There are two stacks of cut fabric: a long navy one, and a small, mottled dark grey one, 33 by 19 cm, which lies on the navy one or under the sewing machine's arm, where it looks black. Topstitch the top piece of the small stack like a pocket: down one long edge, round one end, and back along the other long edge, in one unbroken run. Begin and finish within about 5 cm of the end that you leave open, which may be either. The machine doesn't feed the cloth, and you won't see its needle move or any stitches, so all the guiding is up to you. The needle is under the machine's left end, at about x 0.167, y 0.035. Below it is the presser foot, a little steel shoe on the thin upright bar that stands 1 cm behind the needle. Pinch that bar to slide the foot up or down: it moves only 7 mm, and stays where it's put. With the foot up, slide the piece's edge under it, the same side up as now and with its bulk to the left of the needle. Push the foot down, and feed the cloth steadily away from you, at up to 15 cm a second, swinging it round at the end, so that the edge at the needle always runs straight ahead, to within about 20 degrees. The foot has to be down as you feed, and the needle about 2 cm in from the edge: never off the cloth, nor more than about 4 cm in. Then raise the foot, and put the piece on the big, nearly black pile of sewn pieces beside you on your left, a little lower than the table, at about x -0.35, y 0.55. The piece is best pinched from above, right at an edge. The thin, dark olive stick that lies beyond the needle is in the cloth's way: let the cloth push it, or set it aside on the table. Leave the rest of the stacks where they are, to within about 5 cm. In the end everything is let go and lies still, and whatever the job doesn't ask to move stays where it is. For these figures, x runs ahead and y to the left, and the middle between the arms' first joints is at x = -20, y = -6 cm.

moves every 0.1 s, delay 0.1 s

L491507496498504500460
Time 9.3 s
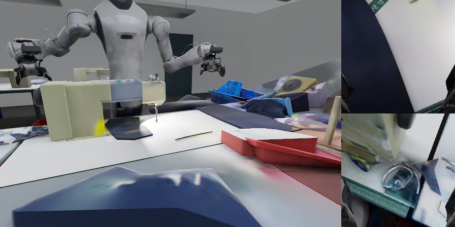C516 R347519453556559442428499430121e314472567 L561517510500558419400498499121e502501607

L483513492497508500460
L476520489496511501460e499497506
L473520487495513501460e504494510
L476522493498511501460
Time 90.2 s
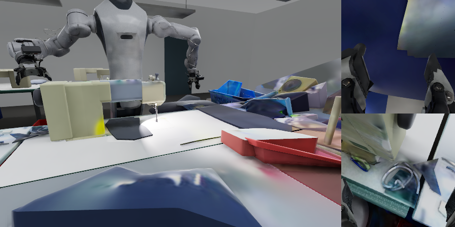C516 R347519453556559442428499430121e314472567 L557558666515598485410508458070e544451610

L497451496488501502500
L497471501494501501500
L499490504
hold
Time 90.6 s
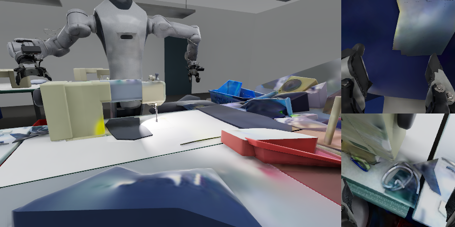C516 R347519453556559442428499430121e314472567 L556544665513595472409500458072e544448611

hold
hold
hold
hold
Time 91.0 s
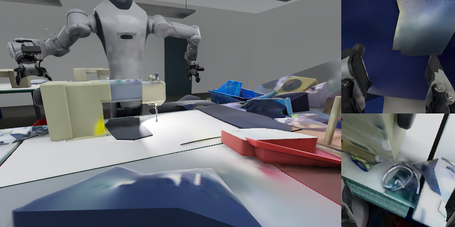C516 R347519453556559442428499430121e314472567 L556544665513595472409500458072e544448611

hold
hold
hold
hold
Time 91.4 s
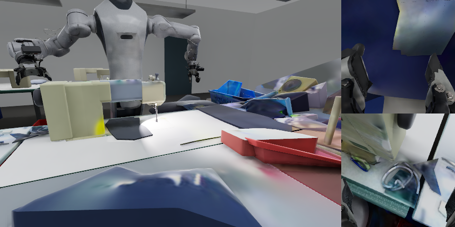C516 R347519453556559442428499430121e314472567 L556544665513595472409500458072e544448611

hold
hold
hold
hold
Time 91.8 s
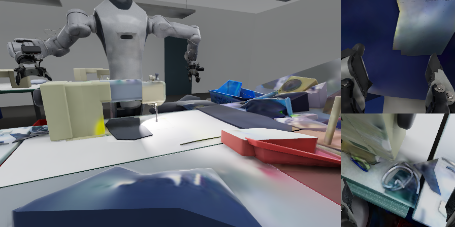C516 R347519453556559442428499430121e314472567 L556544665513595472409500458072e544448611

done
